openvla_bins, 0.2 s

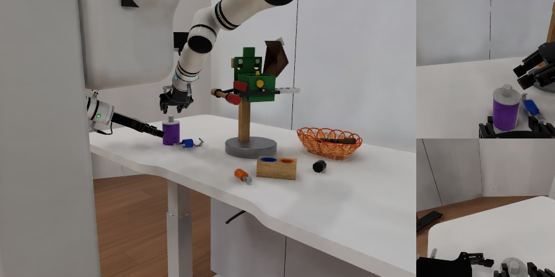R -100 -85 1075, -28 42 86, 93 -9 35, 36. L -153 -22 1095, 82 30 48, 44 21 -88, 63. Camera 282, 0 -97 -24

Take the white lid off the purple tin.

128 128 128 128 128 128 144 128 128 128 128 128 128 255
